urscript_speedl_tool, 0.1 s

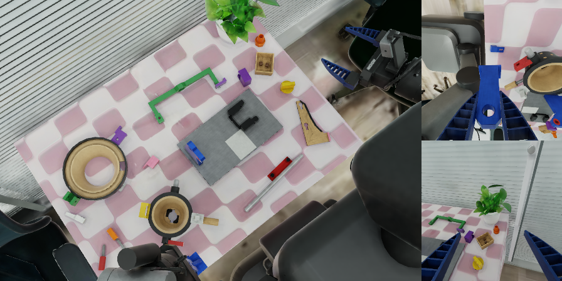R 307 877 457, -77 26 58, 61 3 79, 102. L -48 957 -49, 27 96 9, -63 10 77, 31. Camera 1120, 0 97 25, 100 0 0

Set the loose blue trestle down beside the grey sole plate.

speedl(in_tool([0.000, 0.000, 0.000, 0.00, 0.00, 0.00]), a=5) # right
rq_move(0) # right
speedl(in_tool([-0.232, 0.016, 0.061, 0.04, -0.13, -0.36]), a=5) # left
rq_move(255) # left
